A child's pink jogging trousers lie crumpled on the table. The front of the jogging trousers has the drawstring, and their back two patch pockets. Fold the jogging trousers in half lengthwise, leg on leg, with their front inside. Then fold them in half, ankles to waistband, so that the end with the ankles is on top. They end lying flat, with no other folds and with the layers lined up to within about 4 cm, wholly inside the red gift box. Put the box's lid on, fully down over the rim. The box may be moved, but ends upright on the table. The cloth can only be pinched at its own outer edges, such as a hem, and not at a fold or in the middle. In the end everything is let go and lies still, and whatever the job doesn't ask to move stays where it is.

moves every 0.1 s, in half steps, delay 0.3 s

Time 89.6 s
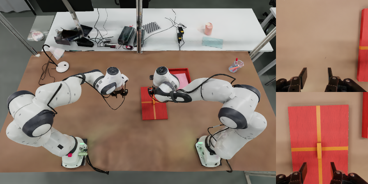C563 R535778382500600500600500504050e609652310 L462768375501600500600499505045e385647302

hold
R500526500
R500554500
R497594501
R494610503
R495600504
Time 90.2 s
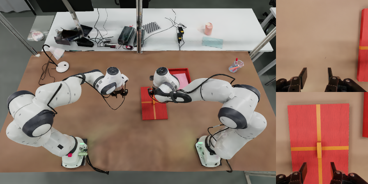C563 R535781381499600499600501504050e608653311 L462768375501600500600499505045e385647302

R495584504
R496554503
R497542501
R497520501500500500460
R496506503500500500460
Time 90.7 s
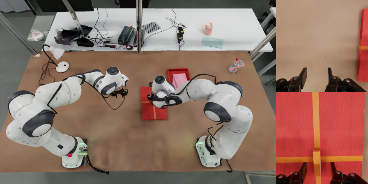C563 R535806381499600500600501504050e598661320 L462768375501600500600499505045e385647302

R496498503500500500460
R500500500500500500462
R500500500500500500471
R500500500500500500481
R502500501500500500485
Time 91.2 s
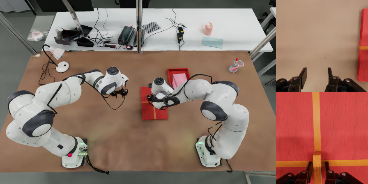C563 R535810382499600500600501504024e596663322 L462768375501600500600499505045e385647302

R502500501500500500485
R500500500500500500485
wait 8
R510472507
R519444515
R542414528
R555408538
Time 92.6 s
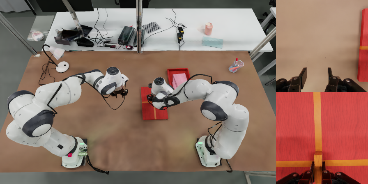C563 R535809382499600500600501504015e597662321 L462768375501600500600499505045e385647302

R575438555
R588466564502500496490
R599492574
R601492575
R601490578503500499490
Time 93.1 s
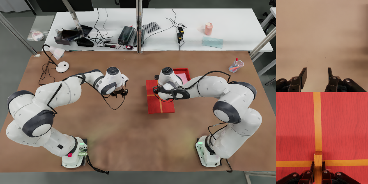C563 R549791392499600500600501504015e608655317 L462768375501600500600499505045e385647302

R601492578504500497490
R598494576
R599496579502498496490
R593506576502498496490
R585516570504500497490
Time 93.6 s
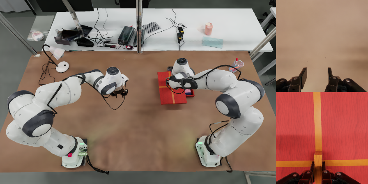C563 R576789412501600502600499504015e615655322 L462768375501600500600499505045e385647302

R557524550
R538524536504500497490
R511510517
R501500507
R501496503
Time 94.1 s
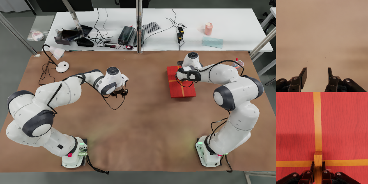C563 R598793429504600504600496504015e617659330 L462768375501600500600499505045e385647302

hold
hold
hold
hold
hold
hold
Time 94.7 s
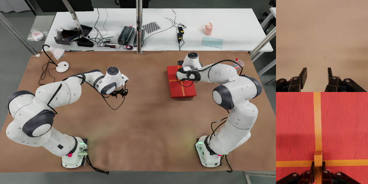C563 R599794430504600505600496504015e617660331 L462768375501600500600499505045e385647302

hold
R500512500
R500524500
R501530503
R502524505
R506510510
R510502515
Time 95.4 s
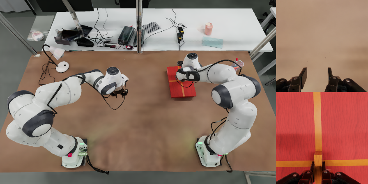C563 R600796430505600505600495504015e617661332 L462768375501600500600499505045e385647302

R511502517
R510504515
R506508510498500504490
R504512505495500506490
R500512500495500506490
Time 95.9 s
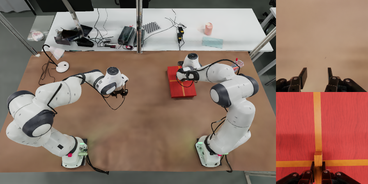C563 R602798433505600505600495504015e616663335 L462768375501600500600499505045e385647302

R499512502495500506490
R497512501495498506490
R499514502495498506490
R499516502
R496516500
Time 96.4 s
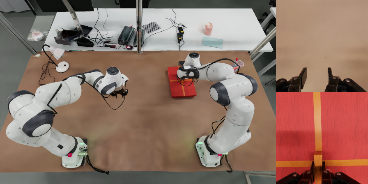C563 R603801433501600502600499504015e617664338 L462768375501600500600499505045e385647302

R496510500
R497504501
hold
hold
R499500502500502500516
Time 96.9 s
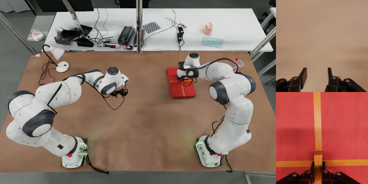C563 R602804433500600500600500505015e618666340 L462768375501600500600499505045e385647302

R500498500500500500516
R500488500500500500530
R501480498500500500522
R501440498500500500514
R502406496500500500505
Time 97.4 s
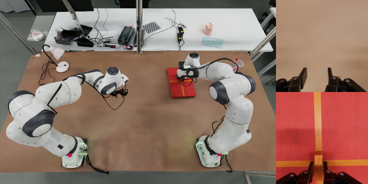C563 R602803434499600500600501504027e618665339 L462768375501600500600499505045e385647302

R502380496
R503382495
R501418498
R501444498
R503480499
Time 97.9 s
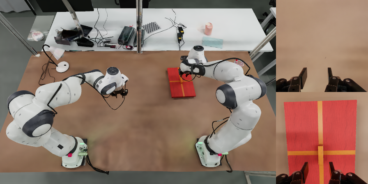C563 R602781434498600501600502505045e621658330 L462768375501600500600499505045e385647302

R503496499
R503504499
hold
hold
hold
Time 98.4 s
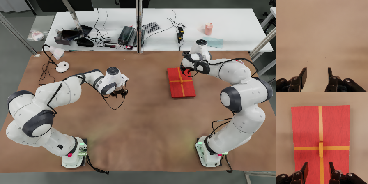C563 R602771433499600500600501505045e623655325 L462768375501600500600499505045e385647302

hold
hold
hold
hold
hold
hold
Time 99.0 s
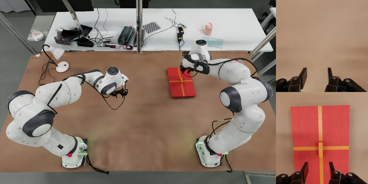C563 R602771433499600500600501504045e623655325 L462768375501600500600499505045e385647302

hold
hold
hold
hold
hold
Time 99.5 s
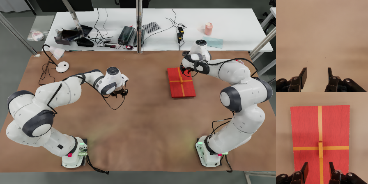C563 R602771433499600500600501504045e623655325 L462768375501600500600499505045e385647302

hold
hold
hold
hold
hold
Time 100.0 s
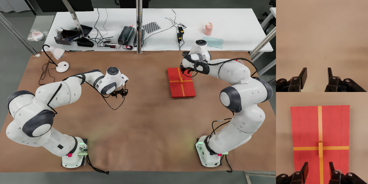C563 R602771433499600500600501504045e623655325 L462768375501600500600499505045e385647302

done
